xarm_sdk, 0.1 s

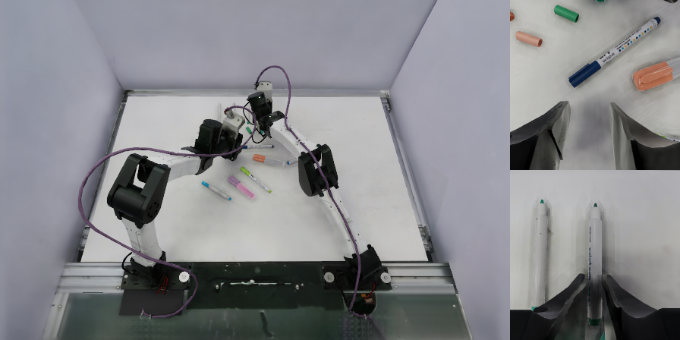R 626 -19 30, 84 1 -54, 1 -100 1, 11. L 441 80 72, 68 -49 -54, -58 -82 2, 40. Camera -164 13 954, 50 -1 -87, 0 -100 1
right.set_servo_cartesian([626.0, -19.3, 30.4, 179.1, -57.0, 1.5])
right.set_gripper_position(100)
left.set_servo_cartesian([440.8, 79.8, 72.2, 177.8, -57.4, -33.3])
left.set_gripper_position(364)

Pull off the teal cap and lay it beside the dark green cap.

right.set_servo_cartesian([629.4, -26.1, 23.3, 178.8, -56.7, 2.2])
right.set_gripper_position(0)
left.set_servo_cartesian([444.6, 85.7, 82.0, 178.1, -58.6, -32.5])
left.set_gripper_position(371)
